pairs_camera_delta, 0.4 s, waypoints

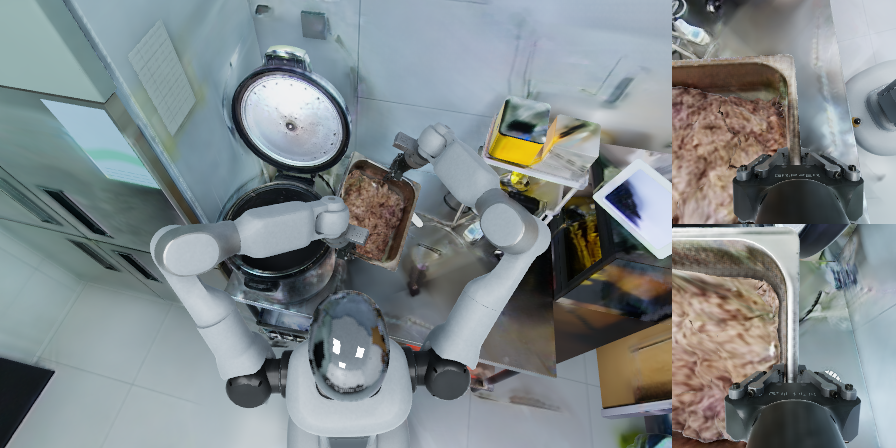R 168 -162 1270, -36 20 91, 34 -88 33, 12. L 56 101 1169, 26 39 88, -36 89 -29, 13. Camera 1374, -2 -52 -85

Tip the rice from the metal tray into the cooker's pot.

R: position x=-64 y=-31 z=-29 rotation rx=+2.6 ry=-2.0 rz=-1.8 grip=-12 | L: position x=-59 y=-25 z=-21 rotation rx=+3.0 ry=-3.5 rz=-2.1 grip=-13
